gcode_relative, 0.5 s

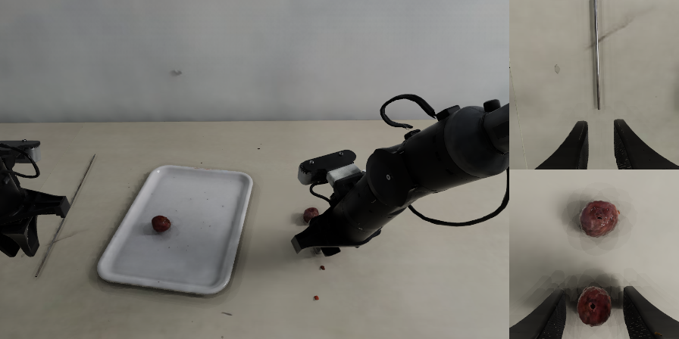R 370 -134 20, 37 17 -91, 41 -91 0, 41. L 335 297 63, 1 0 -100, 3 -100 0, 20. Camera 1 -18 459, 77 -1 -63, -2 -100 -1

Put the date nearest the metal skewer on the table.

T1 G91 G1 X37.7 Y77.9 Z40.3 A-2.0 B0.3 C15.0 S43.5
T2 G91 G1 X0.0 Y0.0 Z0.0 A0.0 B0.0 C0.0 S20.4
